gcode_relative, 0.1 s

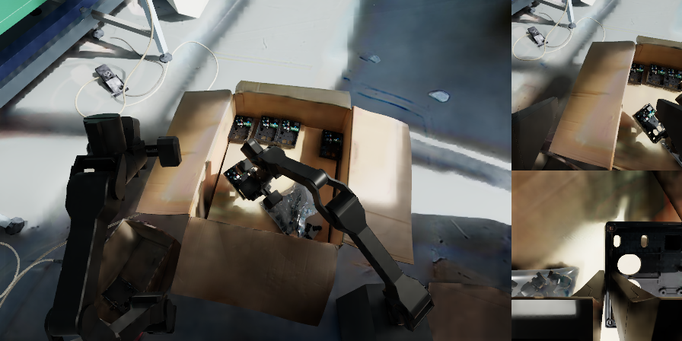R 405 61 89, 1 28 -96, 78 59 18, 2. L 355 304 481, 79 -1 -62, 1 -100 2, 86. Camera -48 50 1061, 48 0 -88, -3 -100 -2

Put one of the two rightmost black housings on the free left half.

T1 G91 G1 X-6.9 Y5.6 Z-11.2 A-0.1 B0.6 C1.5 S0.0
